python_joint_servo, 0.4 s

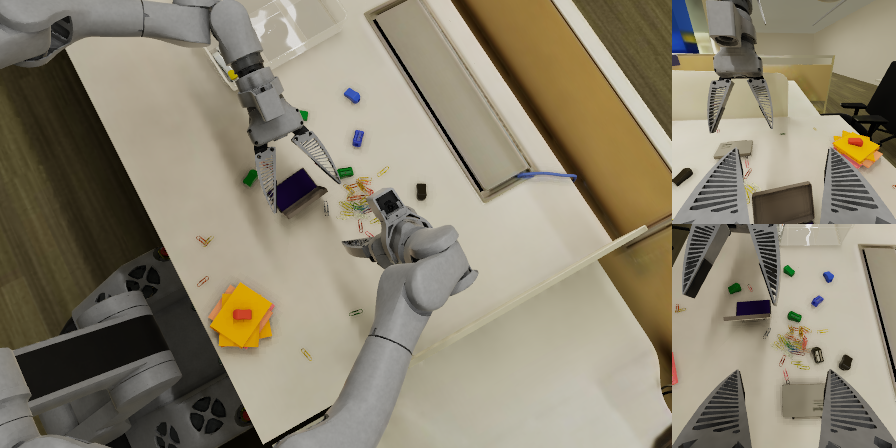R joints 31 -40 -91 -77 27 -27 66, 573 -78 110, -3 41 -91, 100 6 0, 117. L joints -1 54 76 -72 -51 -16 -67, 488 38 133, -5 -93 -37, -100 6 0, 120. Camera 364 -300 1330, 12 21 -97, 88 -48 0
right.servo_j([0.533, -0.698, -1.583, -1.343, 0.474, -0.465, 1.161])
right.gripper.move(0.117)
left.servo_j([-0.020, 0.938, 1.319, -1.259, -0.898, -0.284, -1.171])
left.gripper.move(0.120)

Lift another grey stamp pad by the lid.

right.servo_j([0.564, -0.627, -1.663, -1.127, 0.490, -0.342, 1.183])
right.gripper.move(0.120)
left.servo_j([-0.020, 0.921, 1.326, -1.261, -0.887, -0.273, -1.154])
